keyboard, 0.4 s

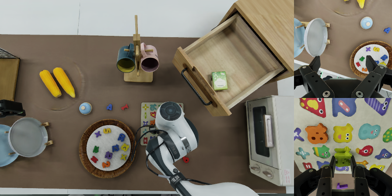R 78 831 -56, 1 96 -27, 100 0 3, 33. L -433 504 10, -1 100 -10, 94 4 34, 87. Camera 859, 0 99 15, 100 0 0

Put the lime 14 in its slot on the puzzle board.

R> f1 x32
